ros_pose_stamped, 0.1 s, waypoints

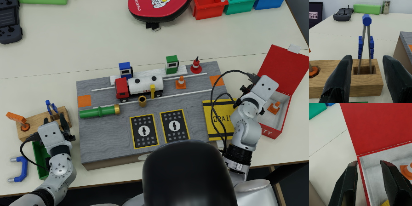R 346 -317 90, 69 -58 -43, -69 -70 -16, 28. L 330 287 97, 97 20 -14, 20 -98 1, 36. Camera -55 55 849, 46 -7 -88, -14 -99 0
right_pose: {position: {x: 0.3459, y: -0.3169, z: 0.0904}, orientation: {x: 0.765, y: -0.360, z: 0.515, w: 0.140}}
right_gripper: {position: 0.0279}
left_pose: {position: {x: 0.3302, y: 0.2867, z: 0.0966}, orientation: {x: -0.750, y: -0.079, z: -0.653, w: 0.065}}
left_gripper: {position: 0.0356}

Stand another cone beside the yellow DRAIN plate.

right_pose: {position: {x: 0.3445, y: -0.3170, z: 0.0881}, orientation: {x: 0.758, y: -0.383, z: 0.506, w: 0.150}}
right_gripper: {position: 0.0290}
left_pose: {position: {x: 0.3302, y: 0.2864, z: 0.0965}, orientation: {x: -0.750, y: -0.080, z: -0.653, w: 0.067}}
left_gripper: {position: 0.0361}
